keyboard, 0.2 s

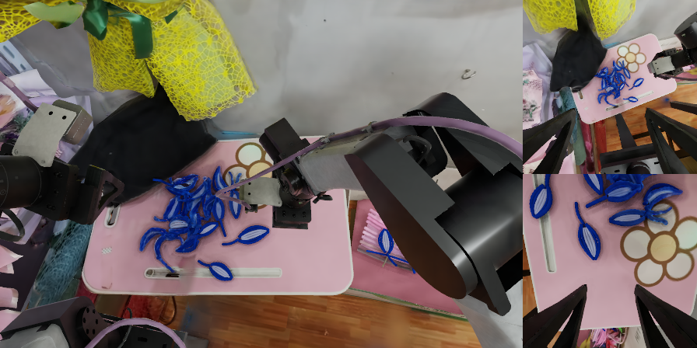R -26 671 249, -29 96 7, 2 -7 100, 62. L -283 402 203, 19 88 45, 93 -1 -37, 89. Camera 1030, -9 89 44, 99 10 0

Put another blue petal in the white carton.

R> a40 f7 s6 q6
